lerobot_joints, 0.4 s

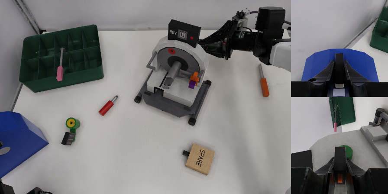R joints 2 122 86 5 -60 62, 490 -123 180, 40 88 -26, -10 -24 -97, 16. L joints 40 11 19 -12 -3 1, 174 464 220, 73 67 -8, 68 -74 0, 12. Camera -3 6 703, 50 7 -86, 4 -100 -5
{"right_j1.pos": 2.4, "right_j2.pos": 122.0, "right_j3.pos": 85.7, "right_j4.pos": 4.8, "right_j5.pos": -59.6, "right_j6.pos": 62.3, "right_grip.pos": 19, "left_j1.pos": 39.6, "left_j2.pos": 11.0, "left_j3.pos": 18.7, "left_j4.pos": -12.4, "left_j5.pos": -3.1, "left_j6.pos": 0.5, "left_grip.pos": 14}

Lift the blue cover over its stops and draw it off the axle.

{"right_j1.pos": 2.4, "right_j2.pos": 122.0, "right_j3.pos": 85.7, "right_j4.pos": 4.8, "right_j5.pos": -59.6, "right_j6.pos": 62.3, "right_grip.pos": 4, "left_j1.pos": 39.8, "left_j2.pos": 13.0, "left_j3.pos": 18.7, "left_j4.pos": -11.6, "left_j5.pos": -2.3, "left_j6.pos": 0.7, "left_grip.pos": 42}
